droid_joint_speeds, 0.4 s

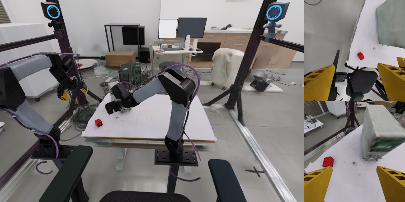R joints 61 87 48 3 19 12, 248 33 128, 65 51 -57, 63 -77 2, 93. L joints -4 74 74 -76 10 -27, 245 265 197, 22 -19 -96, 34 -90 26, 93. Camera -435 -211 612, 84 4 -54, 5 -100 0

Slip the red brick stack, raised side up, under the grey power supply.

[-0.40, 0.08, 0.48, -0.48, -0.30, -0.18, 0.00, -0.32, 0.26, -0.17, 0.10, 0.06, -0.44, 0.00]
